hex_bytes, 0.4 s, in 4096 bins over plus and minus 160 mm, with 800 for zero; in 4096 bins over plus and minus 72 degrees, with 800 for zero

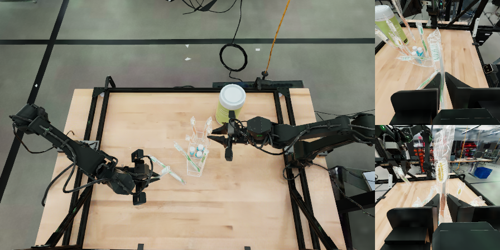R 71 815 333, -95 26 16, 15 -3 99, 11. L -126 842 180, 75 65 10, 13 0 -99, 7. Camera 1035, -2 91 42, 100 2 0

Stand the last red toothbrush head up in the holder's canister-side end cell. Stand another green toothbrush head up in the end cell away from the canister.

5908568F37E686F7E2FFFABB77D9DA8029B083FFFF
